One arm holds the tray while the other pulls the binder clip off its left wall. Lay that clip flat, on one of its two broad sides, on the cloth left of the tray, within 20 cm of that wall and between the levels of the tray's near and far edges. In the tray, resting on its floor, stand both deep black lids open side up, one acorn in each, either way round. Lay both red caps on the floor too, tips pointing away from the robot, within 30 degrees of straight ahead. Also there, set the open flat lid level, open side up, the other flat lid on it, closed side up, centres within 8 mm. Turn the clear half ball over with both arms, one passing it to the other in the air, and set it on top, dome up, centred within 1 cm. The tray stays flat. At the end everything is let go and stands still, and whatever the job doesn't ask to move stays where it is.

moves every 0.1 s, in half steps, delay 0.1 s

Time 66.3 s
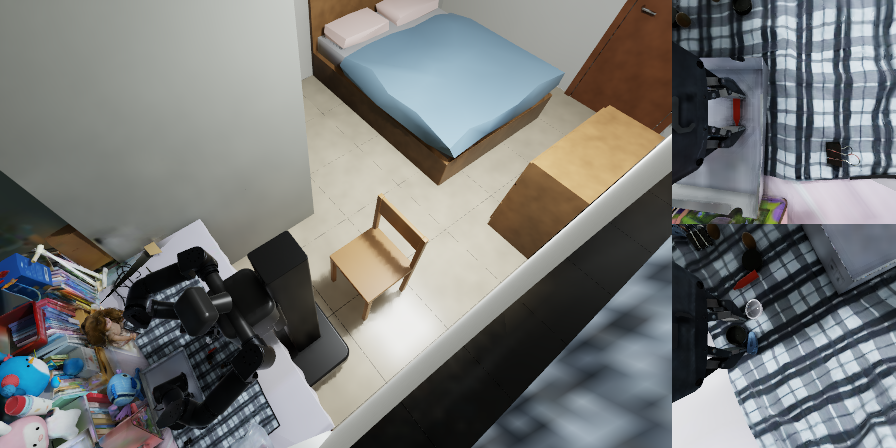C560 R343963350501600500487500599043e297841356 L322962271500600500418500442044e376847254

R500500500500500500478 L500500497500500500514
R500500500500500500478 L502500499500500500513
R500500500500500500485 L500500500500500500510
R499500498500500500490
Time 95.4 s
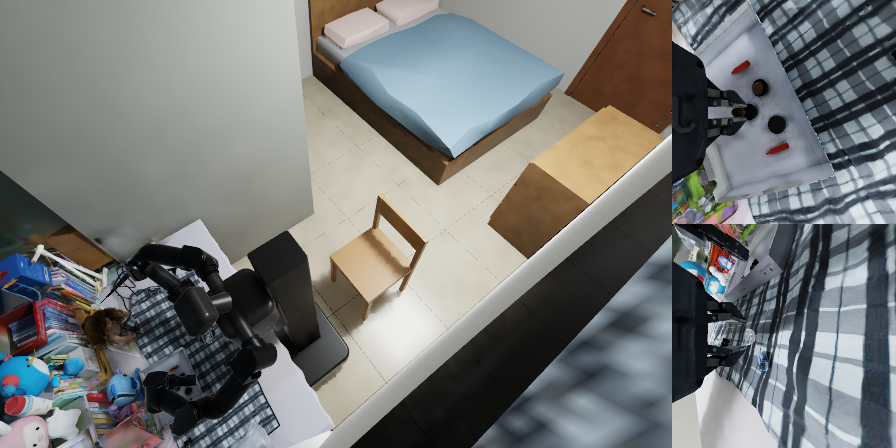C560 R337956338523575438576526559038e291841403 L305955285482598499513501401016e379861261

R502512499 L503514500
R502510499 L503512500
R502508499 L501510502
R502506499 L501506502
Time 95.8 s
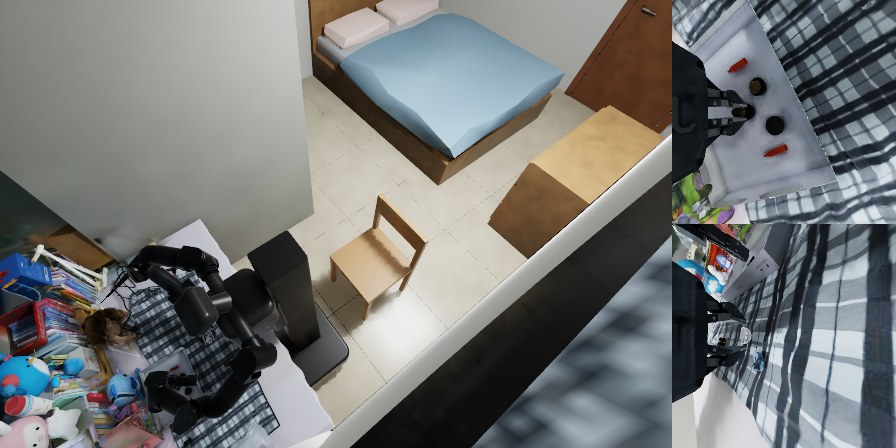C560 R337958338523575438576525559038e291843402 L305957285482598499513501401016e378862262

L503504500
hold
hold
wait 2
R500500500502500499482 L501502502498500501514
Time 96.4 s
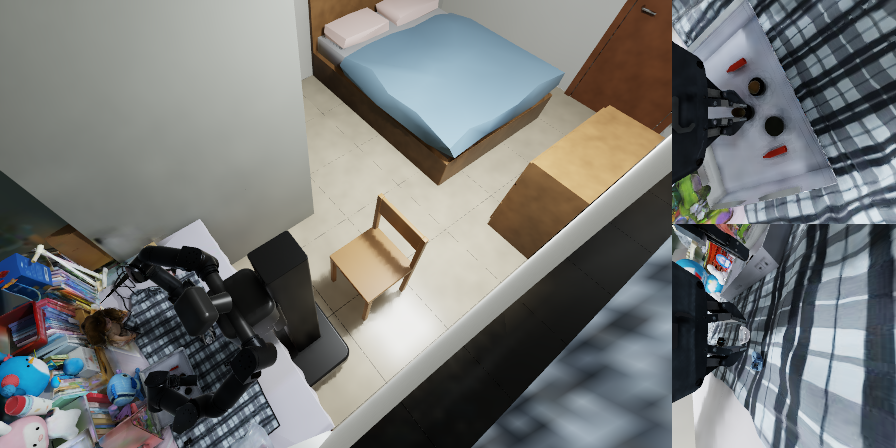C560 R337959338523575438576525559038e292843402 L305957285482598499513501401016e378862262

R500500500502500499482 L500500500498500501513
R499500498500500500487 L501500502500500500510
R499500498500500500493
R500500500500500500493
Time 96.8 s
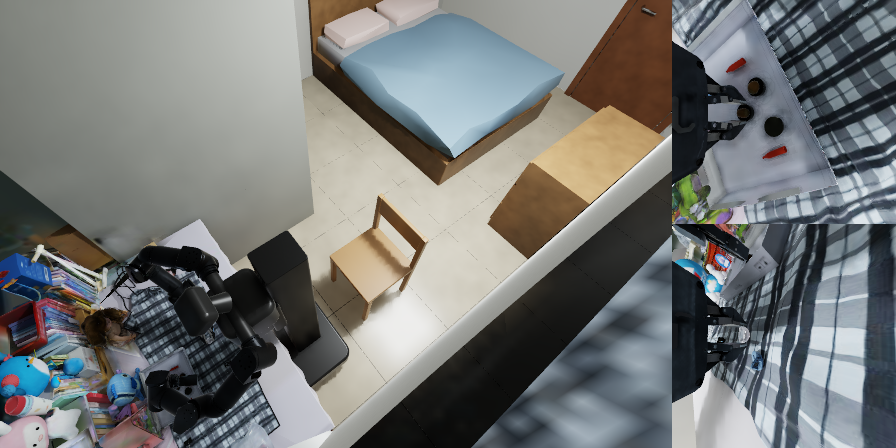C560 R337959338523575438577525559027e291843402 L305957285482598498513501401027e379862262

R500500500500500500493
hold
R499478498501506494490 L504472502511498501516
R499456496501512489490 L507446505523498500516
R495448491508534465504 L517408505552496502511
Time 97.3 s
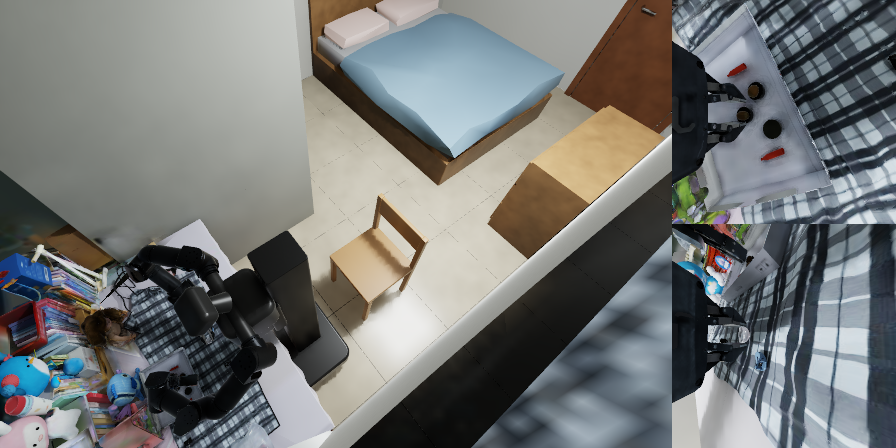C560 R337956338524575438579523558027e292842403 L307955286482598504513506401036e381862259

R496450488514552446500 L527382515579494504500
R491450482516562436490 L551378506588490502500
R492450481517564431490 L569386520591492499500
R490450475518564430504 L584416526584494497500
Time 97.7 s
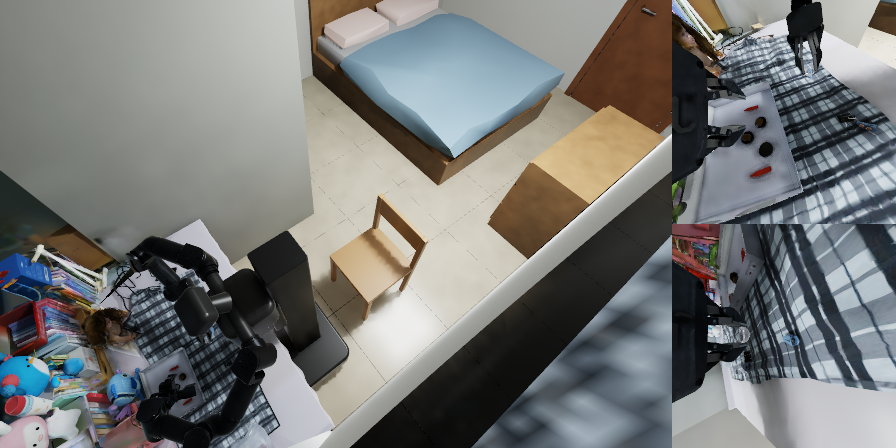C560 R337947336530571437595481524027e293838412 L315932291481581556516559421043e392858245

R490452475521562430500 L588442527575496495500
R491454469523558429490 L581466528562498495500
R491456466524558427490 L568482525550500496500
R490460462527554428504e502500506 L548494518533500497500
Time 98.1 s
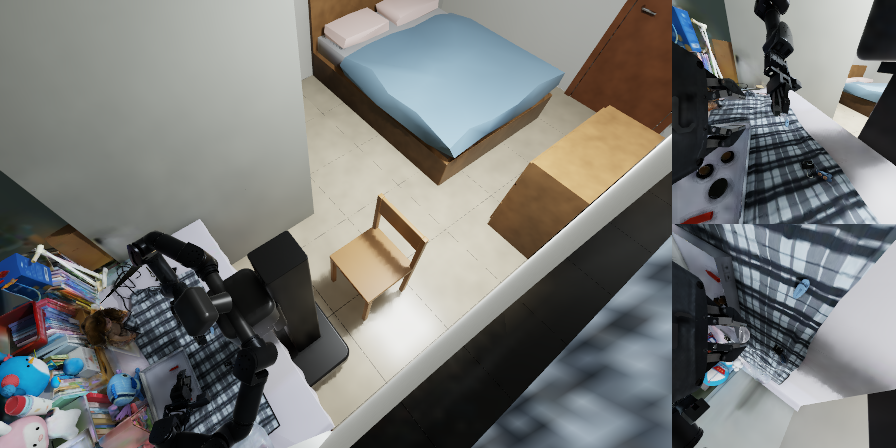C560 R335938330537565433571434476027e294836417 L331920297481543588520590460043e405862240

R492462461529552426500e500504500 L533498512522500495500
R487466457530552425490 L514498504512500499500
R489472457530550425490 L504502499
R490476455533548426504 Le498488491
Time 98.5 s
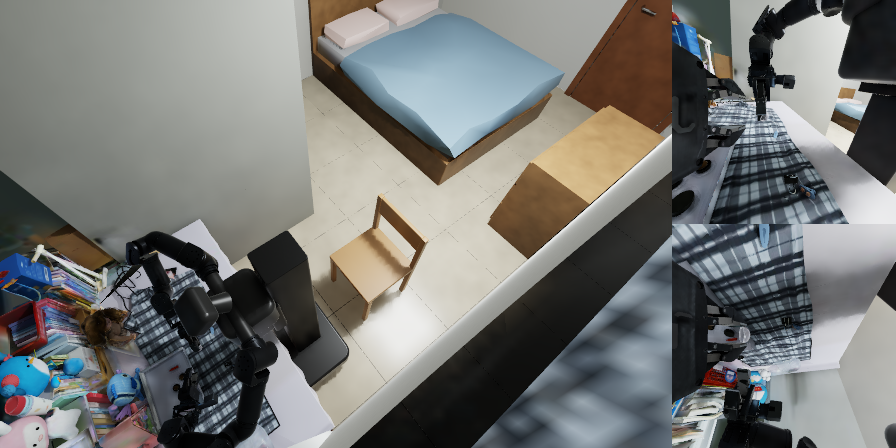C560 R334930321544556430503421439027e294836415 L337919299482531593521594473043e408864240

R491480456536546423500 Le498486491
R490484455536542426490
R491490456537540427490e501532479
R495494461533534436504e504532486
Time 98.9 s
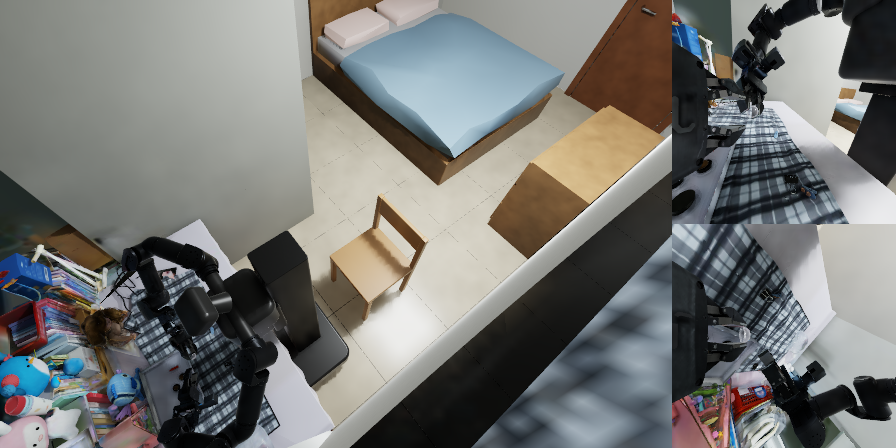C560 R332926313549550429450449430027e292839410 L337919299482531593521594473043e407863239

R498496466528530442500
R500498474524522453490
R501500479519516462490
R499500486513510474504 Le497488492
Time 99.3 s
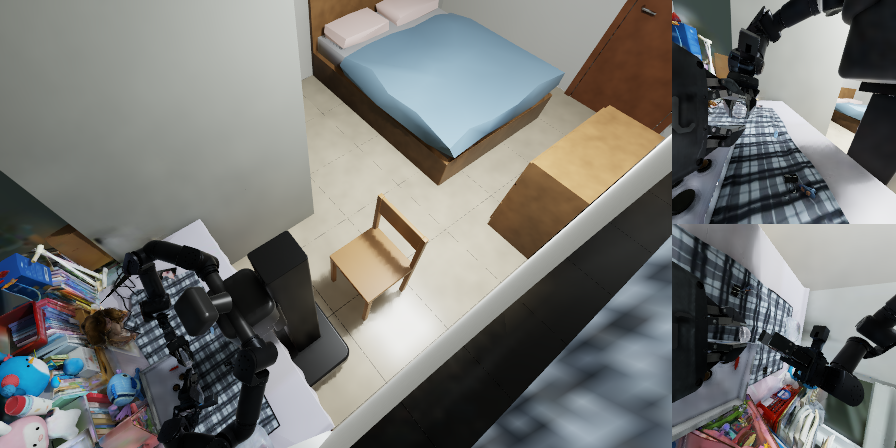C560 R331924306553544427423489437027e293843407 L337919299482531593521594473043e407863239

R501502492508506484500 Le497486492
R499500496504504492490
hold
R503500500500500500504
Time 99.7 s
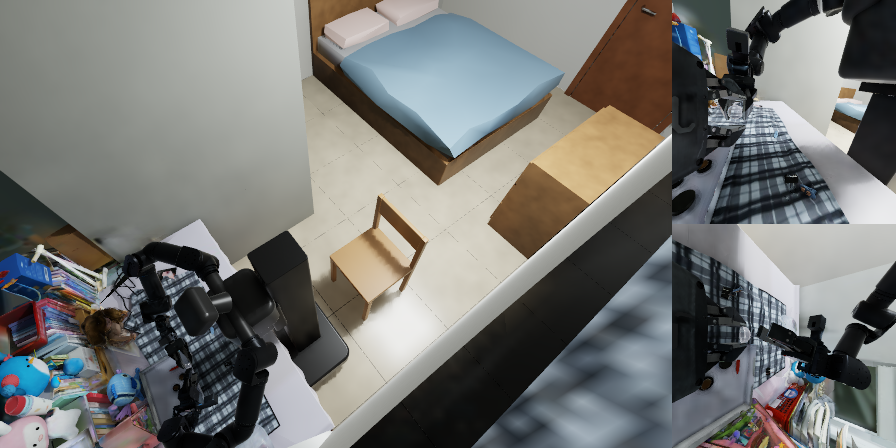C560 R330924305554542427420500440027e292844405 L337919299482531593521594473043e407862238

hold
R503500500500500500490
hold
R500500500500500500504
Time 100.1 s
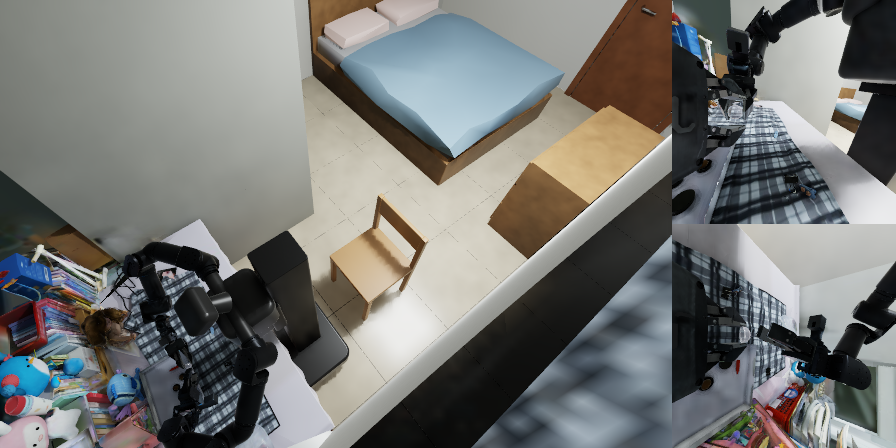C560 R330924305554542427420500440027e292844405 L337919299482531593521594473043e407861238

hold
R500500500500500500490
L497502505
R500500500500500500504 L492504509
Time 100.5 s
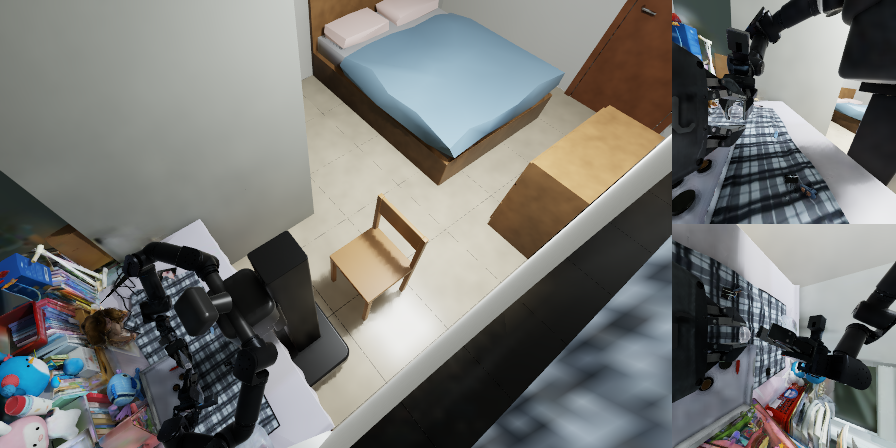C560 R330924305554542427420500440027e292844405 L337919299482531593521594473043e406861238

L492504509
R500500500500500500490 L492506509
L492508509
R500500500500500500504 L493506508
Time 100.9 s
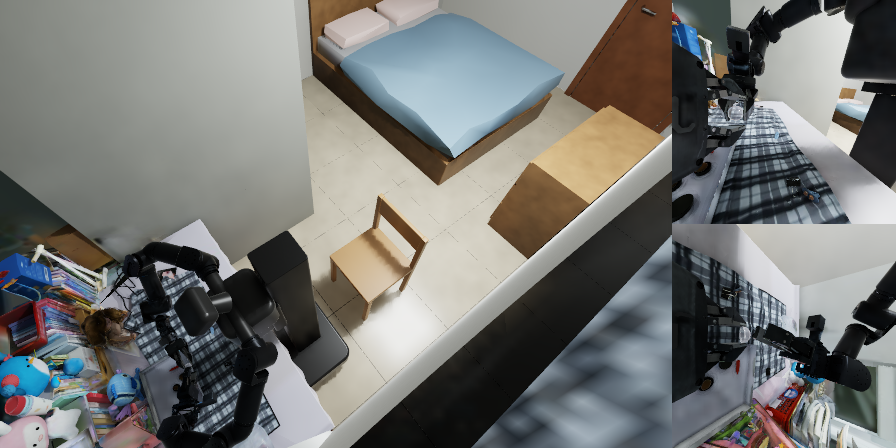C560 R330924305554542427420500440027e292844405 L335920301482530593521594473043e405862239

L493508508
L493508511
R500500500500500500490 L495508509
L495508509
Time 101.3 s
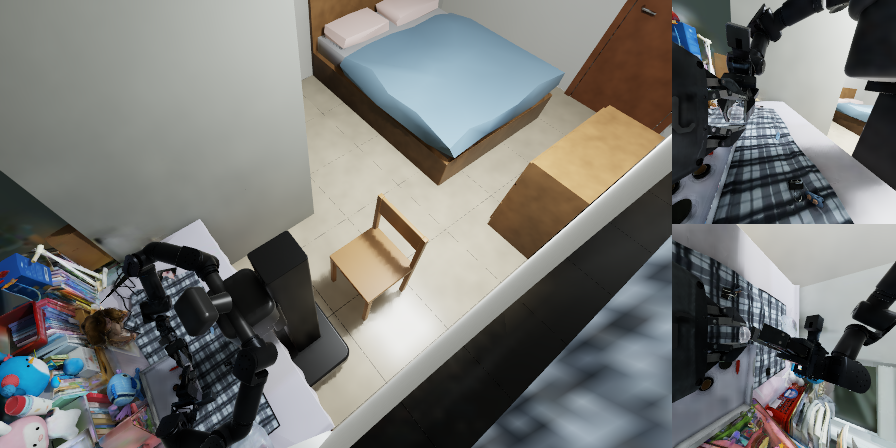C560 R330924305554542427420500440027e292844405 L334920303482531593521594473043e404862240

R500500500500500500504 L493508511
L495508509
L495508509
R500500500500500500490 L493508511
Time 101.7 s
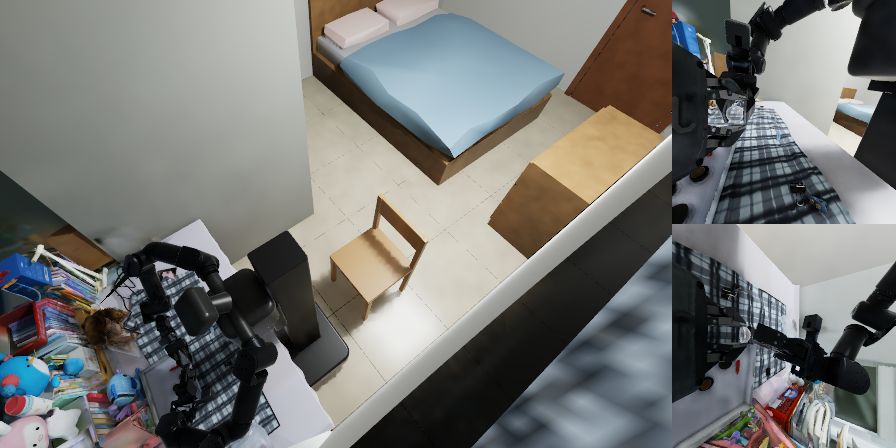C560 R330924305554542427420500440027e292844405 L332921304482530593521594473043e402863241

L495508509
R500500500500500500504 L496508508
L496508508
L498506507
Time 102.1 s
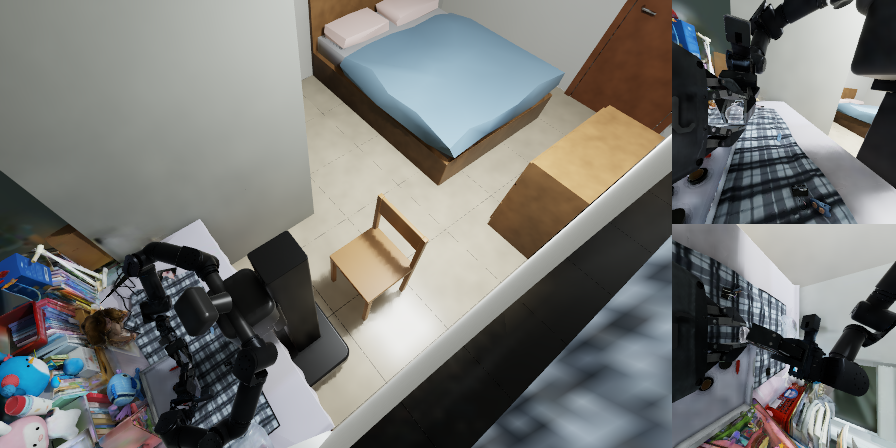C560 R330924305554542427420500440027e292844405 L331922306482530593521594473043e401863242

R500500500500500500490 L500504503
L502504499
R500500500500500500504
hold
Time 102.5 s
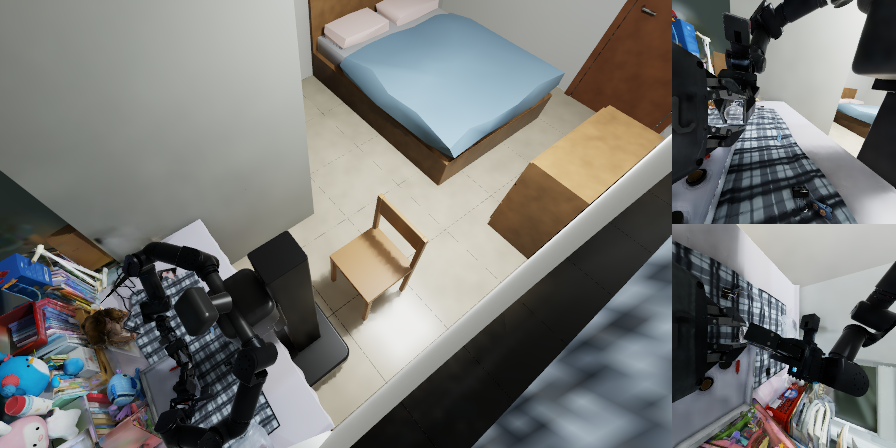C560 R330924305554542427420500440027e292844405 L331922306482531593521594473043e401864243

hold
R500500500500500500490
hold
R500500500500500500504
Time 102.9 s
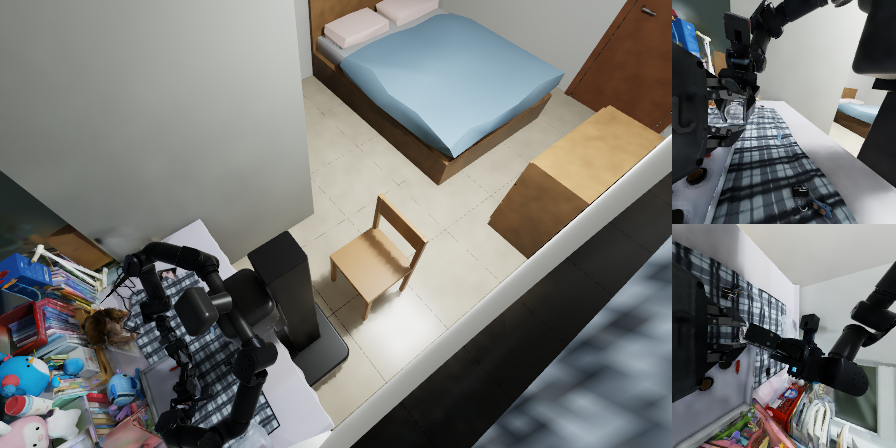C560 R330924305554542427420500440027e292844405 L331922306482531593521594473043e401864243

L501504502
L504506502
R500500500500500500490 L504504502
hold
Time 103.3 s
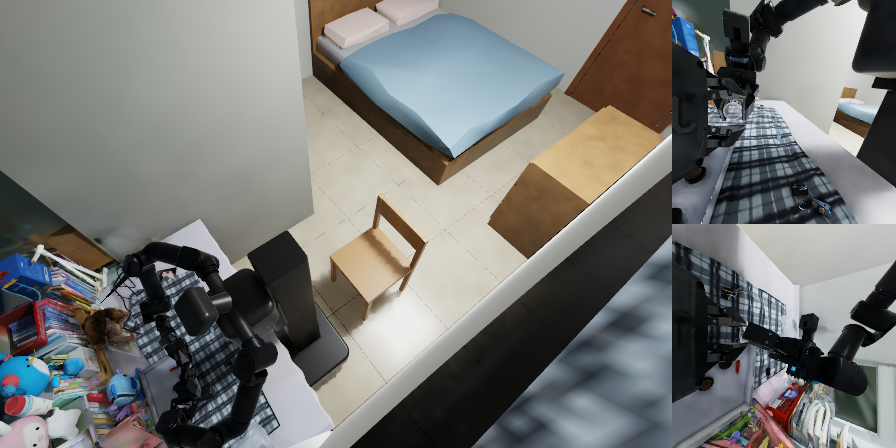C560 R330924305554542427420500440027e292844405 L331923306482531593521594473043e401864243

R500500500500500500504
hold
L500498500500500500478
R500500500500500500490 L500500500500500500478
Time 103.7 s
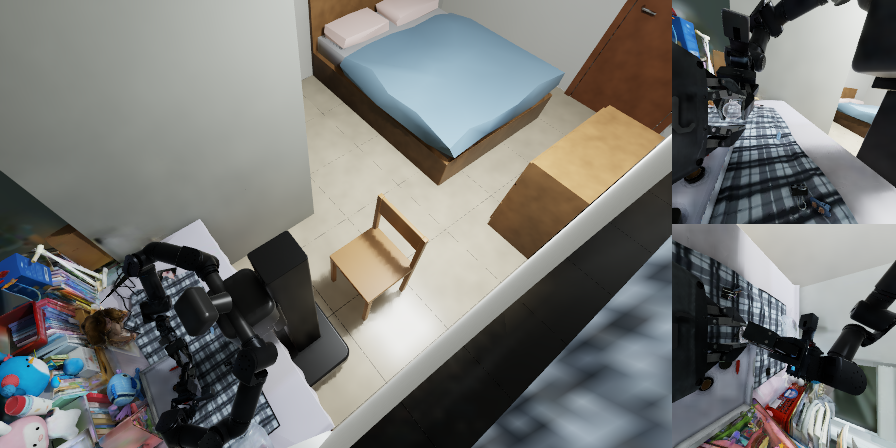C560 R330924305554542427420500440027e292844405 L331923306482531593521594473039e401864243

L498500501500500500485
R500498500500500500504 L500502500498500501495
L500502500498500501495
L500500500500500500495
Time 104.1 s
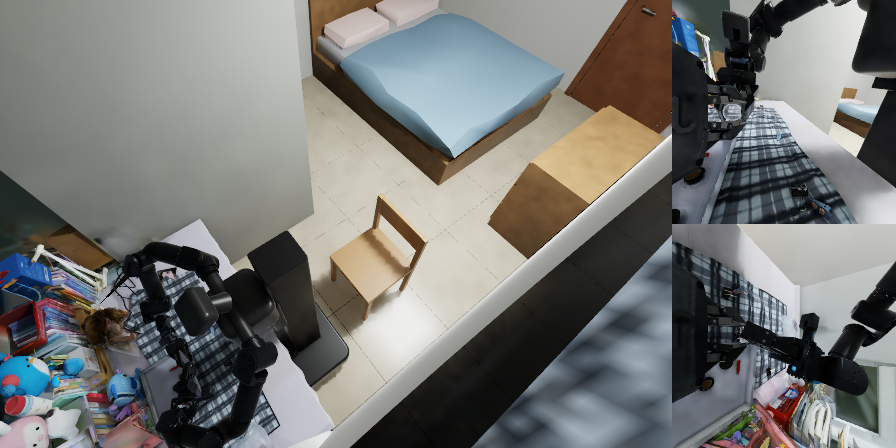C560 R331925305554542427420500440027e292844405 L331923307482531593521594473027e401864243

R500500500500500500490 L500500500500500500505
hold
R500500500500500500518
R500500500500500500518
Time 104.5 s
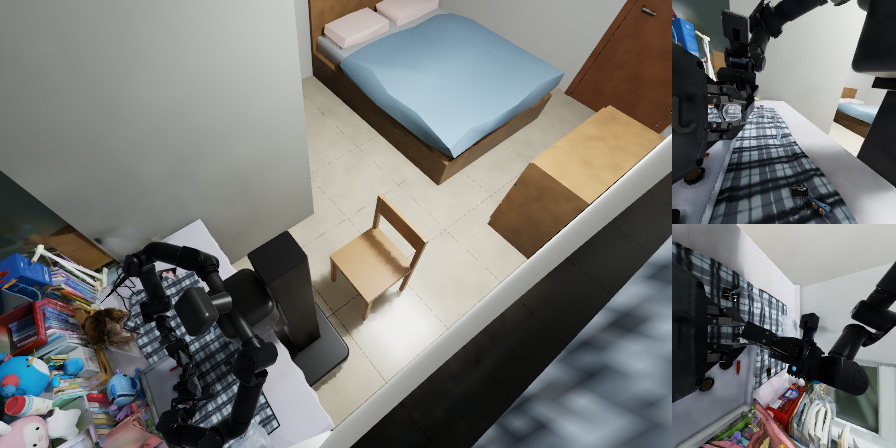C560 R331925305554542427420500440028e292844405 L331923307482531593521594473027e401864243

R500500500500500500514
hold
hold
hold
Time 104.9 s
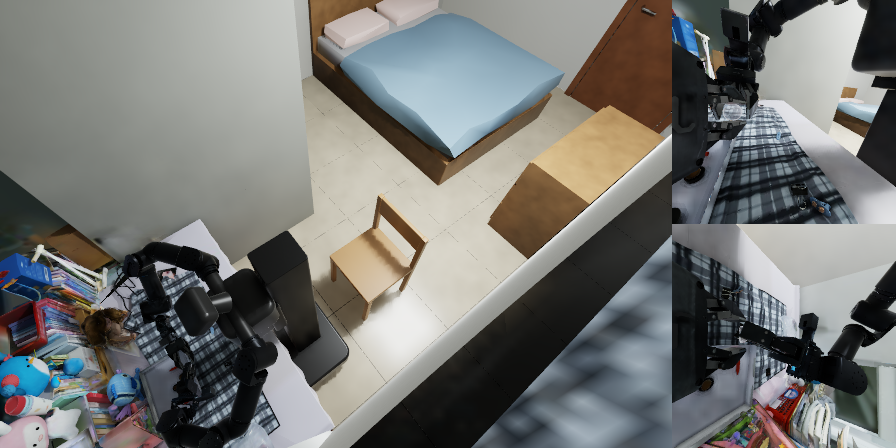C560 R331925305554542427420500440043e293844407 L331923307482531593521594473027e402864242

hold
R485500517 L509492483499500498500
R472498535 L520486464498498497500
R452502558 L500496442483494475500
R442502571 L475508433470492455500
R437506578 L453528425457486439500
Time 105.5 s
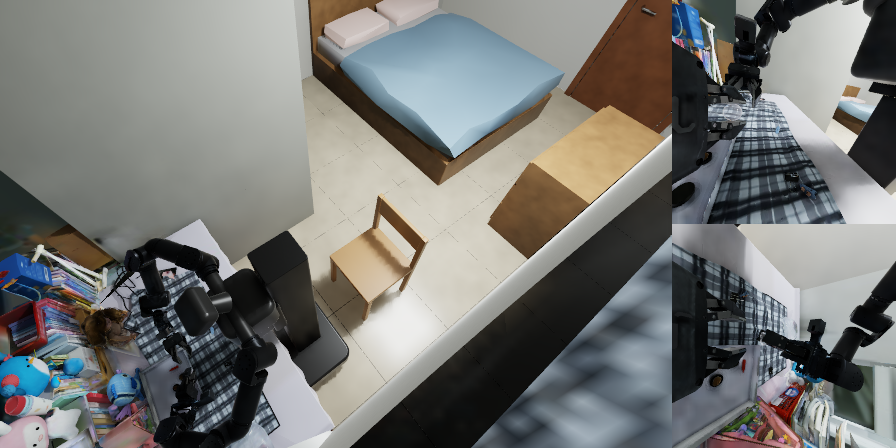C560 R324924314555541428421500439043e294842412 L332923298485543589538586465027e399860242

R437506578 L450550417447480430500
R445506566e520500545 L457574417440474427500e434464526
R454506554e518504536 L461588419433470425500e445476531
R470504536 L477586439441470435500
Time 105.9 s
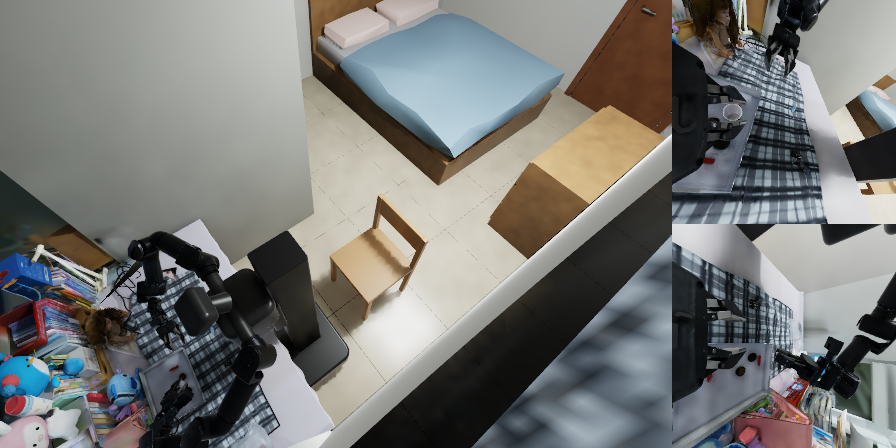C560 R314924326555542428421500439043e297841420 L323932286496571571572551453027e388855246

R480506526 L488572469453476453500
R491502512 L496556485464482467500
R497502505 L496544495471484477500
L498530497480488485500
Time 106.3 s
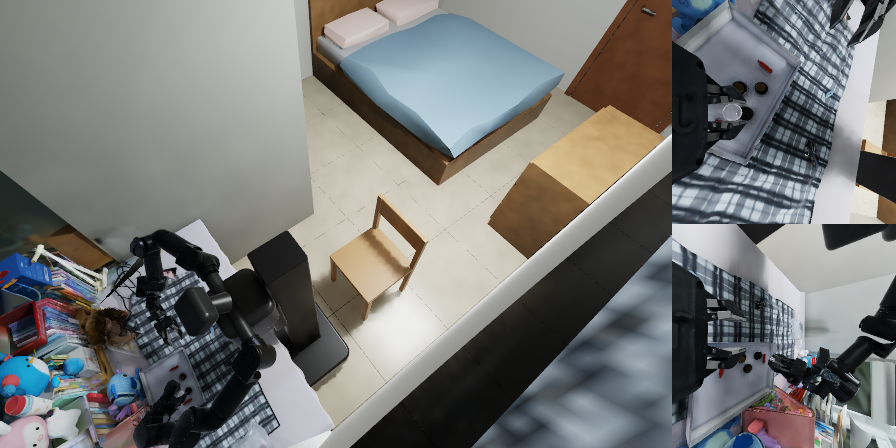C560 R311925330555542427420500440043e298841422 L320948278513589543591506460027e382854251

L500520500487494490500
L500510500493498495500e501512507
Le504512505
hold
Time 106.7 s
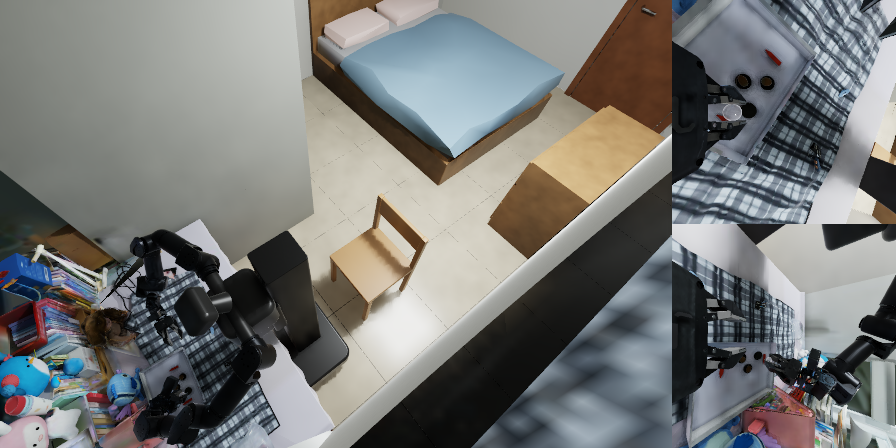C560 R311925330554542427420500440043e298841422 L321950278516591538592500461027e381855253

hold
hold
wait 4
L501502504
L503506508
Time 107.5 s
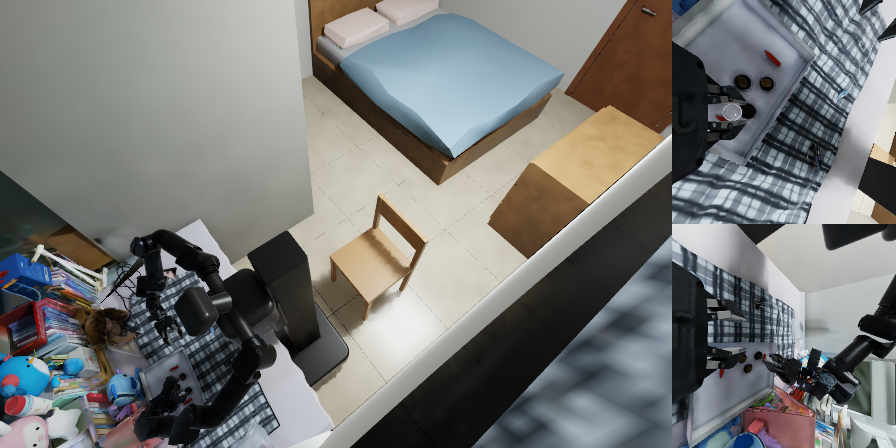C560 R311925330554542427420500440043e298841422 L320950278516591538592500462027e381855253

L504508512
L506508513
L506508513
L506508513
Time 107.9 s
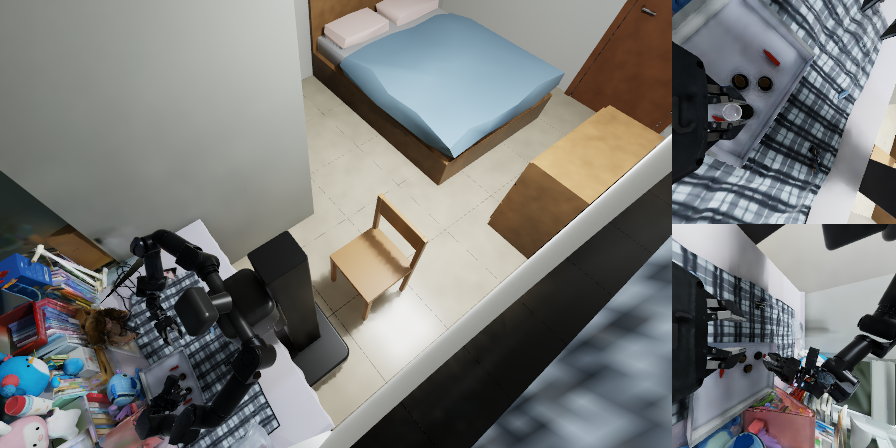C560 R311925330554542427420500440043e298841422 L321951280515591538593500462027e381856253

L506510513
L506510513e507516505
L506510513e508518504
L502510516
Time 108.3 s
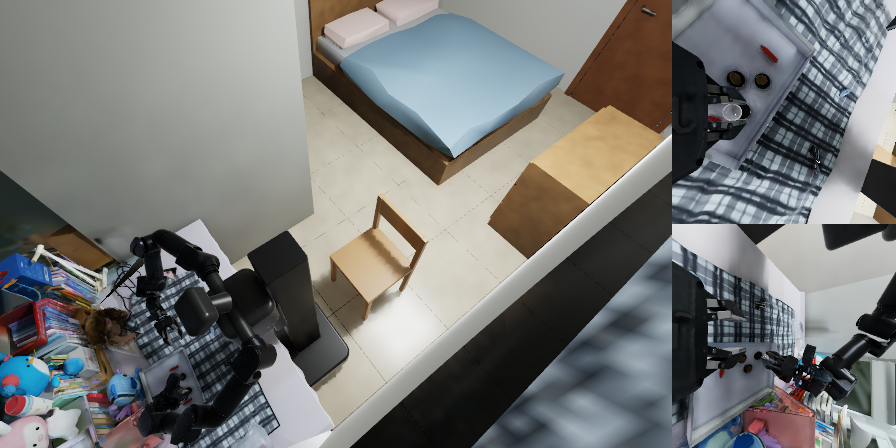C560 R311925330554542427420500440043e298841422 L322954282516591538592500462027e382857253

L503512510
L501512507
L499510506
L501510504
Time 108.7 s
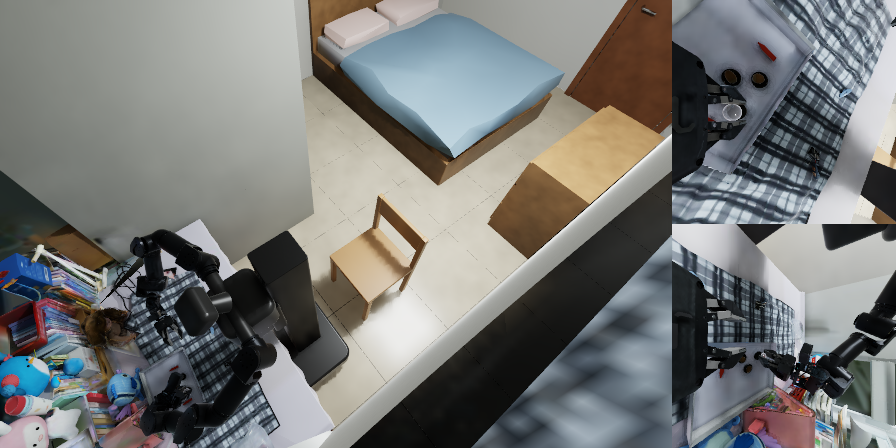C560 R311925330554542427420500440043e298841422 L322956283516591538593500462027e382859254

L500506503
L500504503
hold
hold
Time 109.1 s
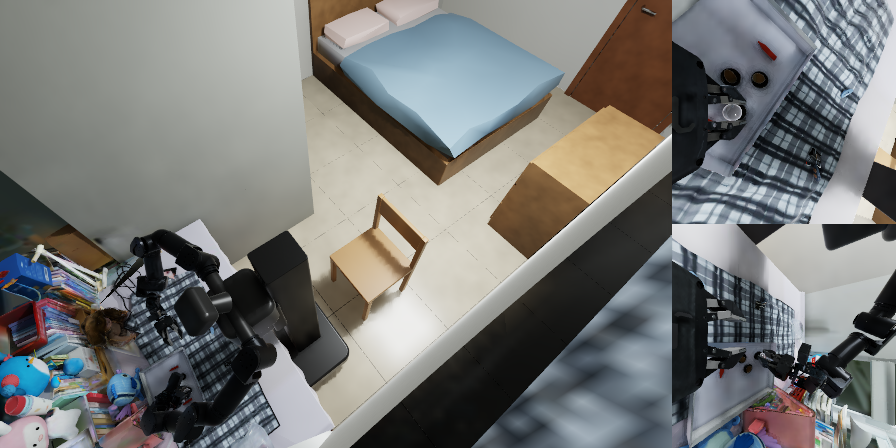C560 R311925330554542427420500440043e298841422 L322957282516591538593500462027e382860255

hold
hold
L500500503500500500514
L501500502500500500513
L501500502500500500510
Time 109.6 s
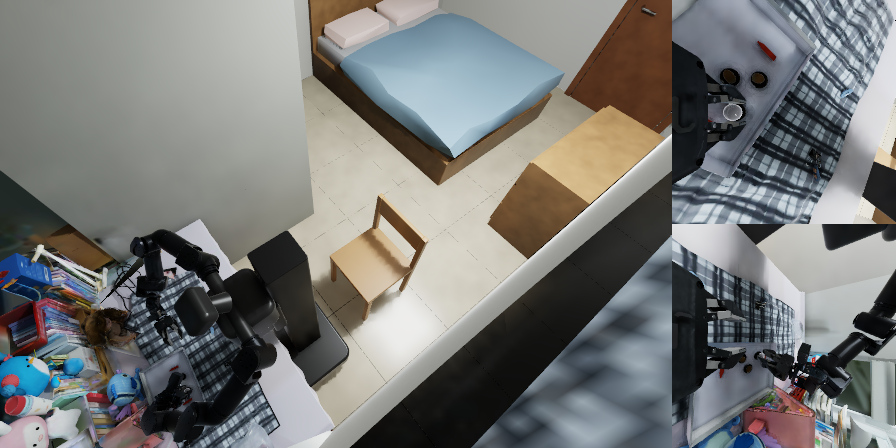C560 R311925330554542427420500440043e298841422 L322957283516591538592500462033e382860255

hold
hold
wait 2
L499476498
L499454498
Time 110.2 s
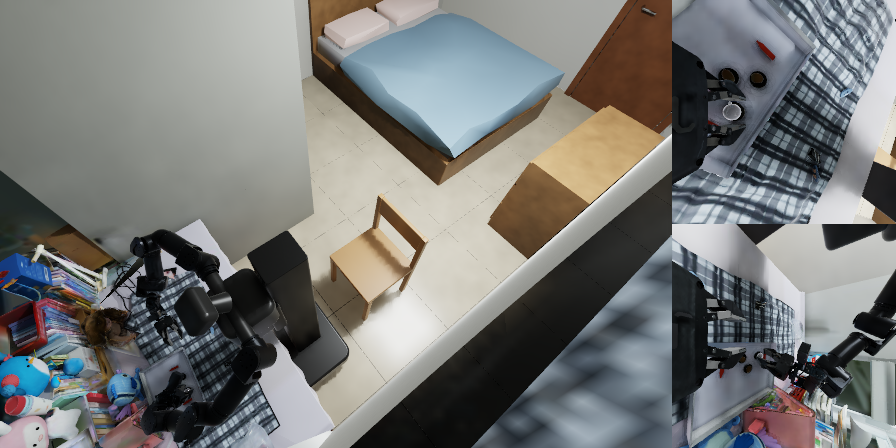C560 R311925330554542427420500440043e298841422 L322956283516591538592500462039e383859254

L516440498
L534438498
L571446493
L599454490e597474423
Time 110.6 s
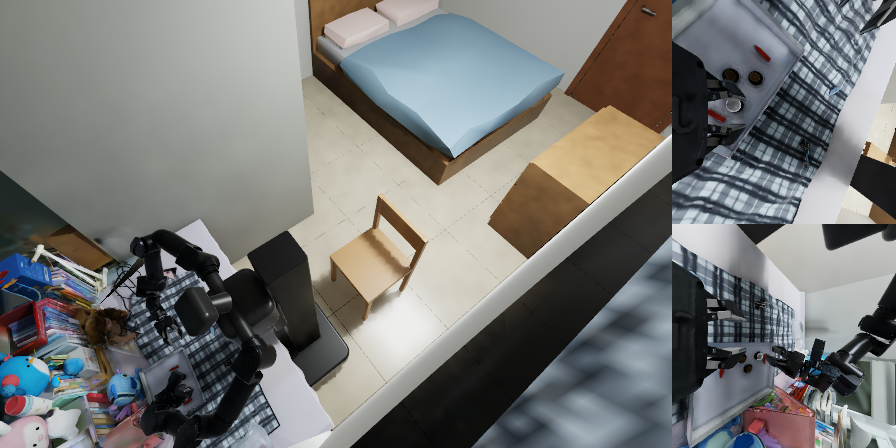C560 R311925330554542427420500440043e298841422 L328946283516591538593500462039e390853243

L607464490e602480435
L596466498
L577474501
L565478495
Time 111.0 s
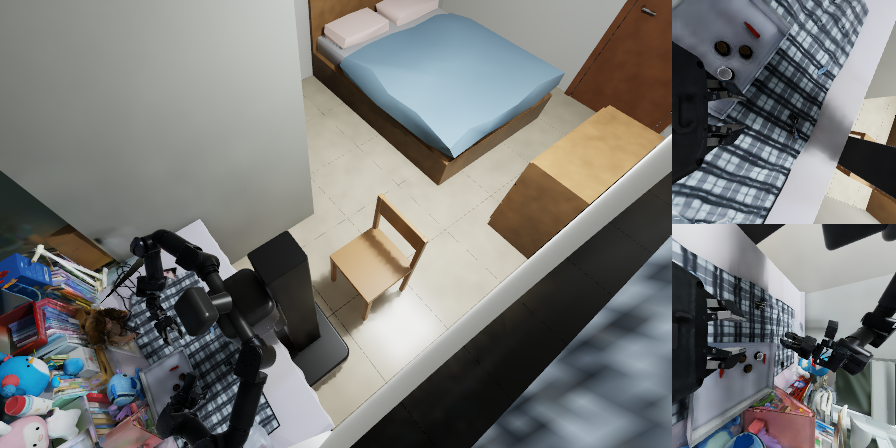C560 R311925330554542427420500440043e298841422 L347939281516591538593500462039e407848231

L543484497
L529490498
L513496500
hold
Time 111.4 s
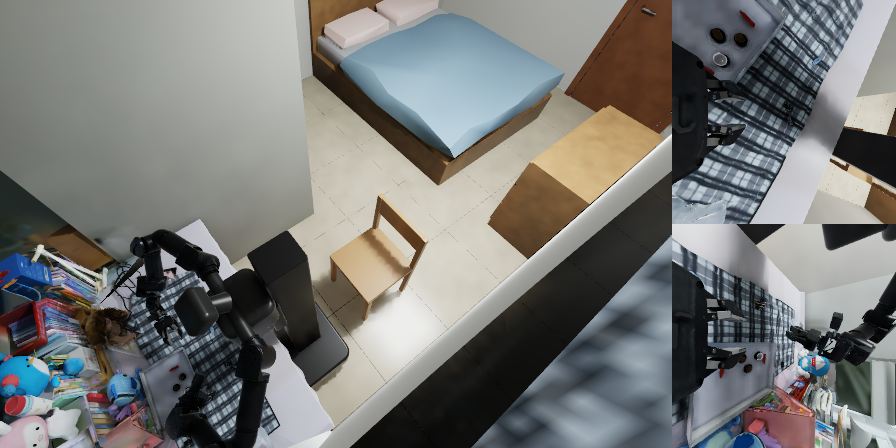C560 R311925330554542427420500440043e298841422 L356937280516591538592500462039e415845228

hold
hold
hold
hold
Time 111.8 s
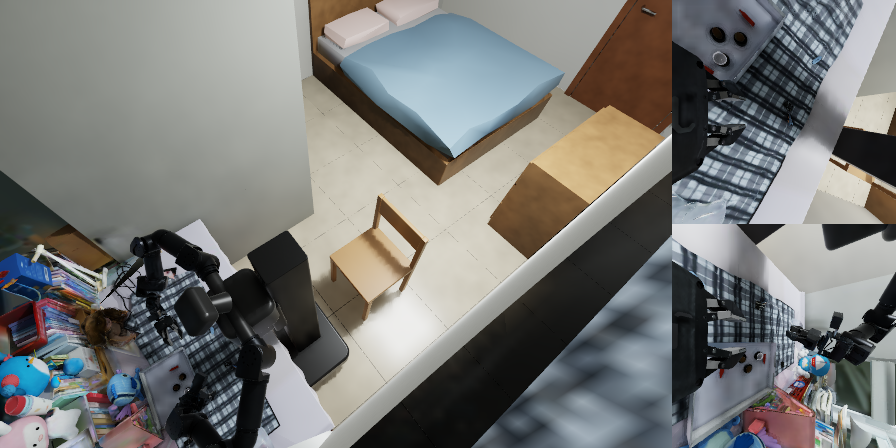C560 R311925330554542427420500440043e298841422 L356937280516591538592500462039e415845228

hold
hold
hold
hold
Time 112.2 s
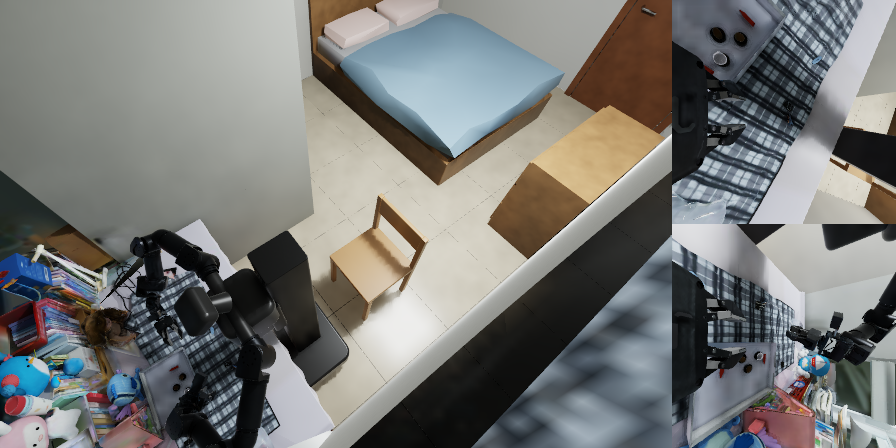C560 R311925330554542427420500440043e298841422 L356937280516591538592500462039e415845228

hold
hold
hold
hold
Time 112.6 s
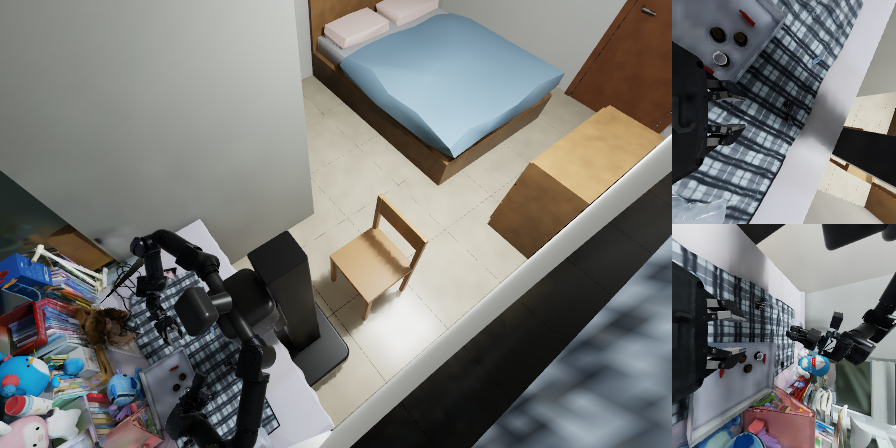C560 R311925330554542427420500440043e298841422 L356937280516591538592500462039e415845228

done
